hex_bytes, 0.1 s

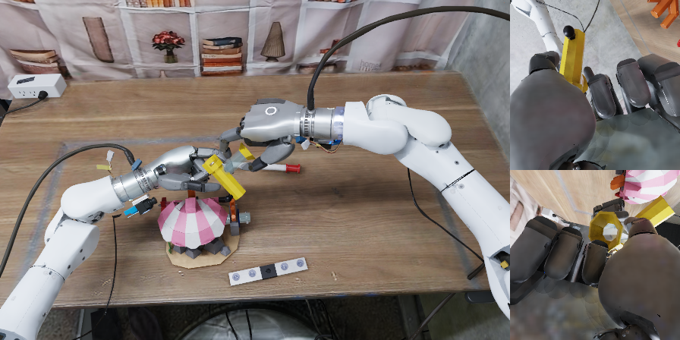R -35 613 446, -45 89 -1, 75 37 -55, 25, tips -46 -147 232, -47 -183 233, -14 -138 140, 5 -143 133, 21 -150 124. L -66 642 420, 86 8 -50, 47 23 85, 41, tips -69 143 222, -68 193 222, -32 150 130, -10 154 129, 2 168 110. Camera 875, 0 82 57, 100 0 0

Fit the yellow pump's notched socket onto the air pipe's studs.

800800800800800800DFD8008008008008008008008008008008008008008008007FF7FE8288008008008B87FA7F4802800800800800800800800800800800800800
